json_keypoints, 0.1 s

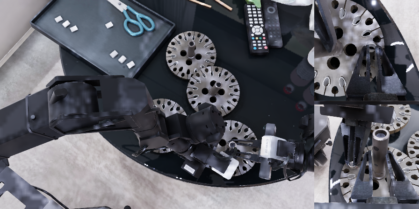R 374 -72 81, -33 87 -37, 90 41 17, 17. L 333 -65 33, 20 -62 -76, -98 -5 -21, 8. Camera 142 -25 777, 29 21 -93, 58 -82 0
{"right": {"points": [413.9, -176.3, 125.1, 357.6, -79.6, 78.0, 390.5, -64.5, 84.1]}, "left": {"points": [309.1, 10.2, 123.6, 319.3, -65.4, 29.8, 346.7, -63.9, 35.8]}}

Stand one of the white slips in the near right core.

{"right": {"points": [414.0, -176.4, 125.1, 362.0, -77.8, 78.7, 386.5, -66.5, 83.2]}, "left": {"points": [309.4, 10.9, 122.7, 312.3, -65.1, 27.4, 354.4, -62.8, 36.6]}}
